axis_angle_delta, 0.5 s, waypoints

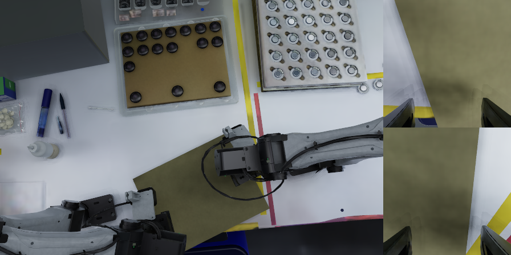R 19 -118 32, -4 14 -99, 22 -96 -15, 60. L -74 134 29, 1 -12 -99, 3 -99 12, 59. Camera 11 -6 870, 17 -1 -99, -24 -97 -3

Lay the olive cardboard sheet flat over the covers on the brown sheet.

right position: 0.0 0.0 0.0; rotation: -0.13 -0.90 -0.40 0.1; gripper: 6.0
left position: -0.1 -0.5 0.2; rotation: -0.98 -0.14 0.13 1.2; gripper: 6.0
